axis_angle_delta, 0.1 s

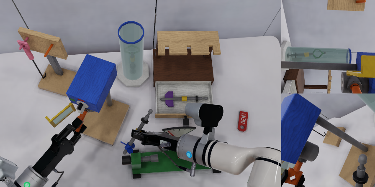R 342 18 167, 43 71 -56, 19 -68 -71, 16. L 362 164 203, 74 -67 3, 4 9 99, 32. Camera 133 33 914, 39 -4 -92, -9 -100 0

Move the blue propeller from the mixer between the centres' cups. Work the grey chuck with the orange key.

right position: -0.7 -1.8 0.5; rotation: 0.18 0.78 -0.60 9.5; gripper: 0.0
left position: 0.0 0.0 0.0; gripper: 2.1
